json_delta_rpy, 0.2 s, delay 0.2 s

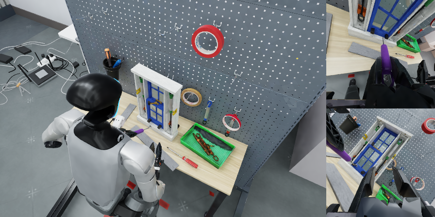R 193 -76 142, 83 37 41, 5 -78 62, 38. L 206 60 112, 75 -37 -54, -11 -88 46, 19. Camera -223 -360 1014, 55 32 -77, 51 -86 0

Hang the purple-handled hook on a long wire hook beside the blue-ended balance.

{"right": {"position": {"x": -0.1, "y": 0.5, "z": -0.2}}, "left": {"position": {"x": 4.1, "y": -24.2, "z": 13.2}, "rotation": {"roll": -2.2, "pitch": 4.2, "yaw": -0.4}, "grip": 0.00}}
